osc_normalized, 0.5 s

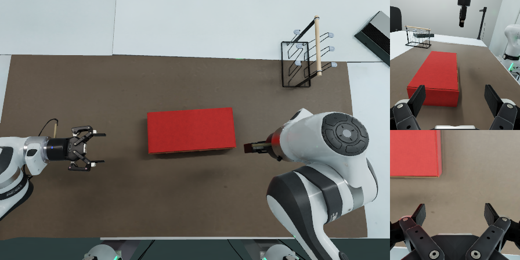R 496 -226 246, 0 0 -100, 8 -100 0, 88. L 493 301 202, 6 -98 -18, -99 -7 9, 88. Camera 458 11 882, 15 -2 -99, 1 -100 2

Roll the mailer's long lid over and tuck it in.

[0.002, 0.000, -0.004, 0.000, 0.000, 0.000, -1.00, 0.000, 0.000, 0.000, 0.000, 0.000, 0.000, -1.00]
